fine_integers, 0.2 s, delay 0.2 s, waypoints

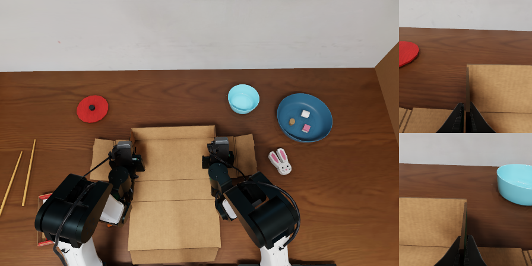R 417 -103 65, 98 2 -22, 2 -100 0, 3. L 410 188 64, 97 2 -22, 3 -100 2, 3. Camera 78 -32 896, 41 -2 -91, -2 -100 1
41719,-10300,6548,-24478,-273,-19569,327,41019,18770,6384,-24547,-497,-19557,326

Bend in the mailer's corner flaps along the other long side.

40967,-10650,5937,-24577,-496,-19391,0,40211,18663,6048,-24638,-167,-19383,0
